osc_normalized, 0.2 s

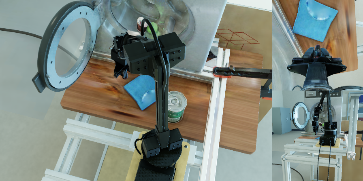R 231 170 74, 6 6 -100, -96 29 -4, 16. Camera -269 -17 864, 48 14 -86, 28 -96 -1

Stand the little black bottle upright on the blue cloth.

[0.004, -0.170, -0.006, -0.002, 0.024, -0.132, 0.95]
